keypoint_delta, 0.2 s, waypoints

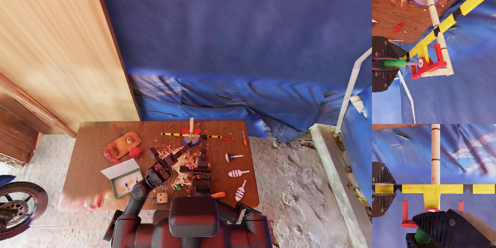R 95 1030 422, 11 0 99, 0 -100 0, 15. L 9 986 360, 71 25 66, 34 -94 -2, 15. Camera 1268, -1 90 44, 100 1 0

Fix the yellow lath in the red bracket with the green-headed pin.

R500500500500485500500515500 L500501504495514500505486500
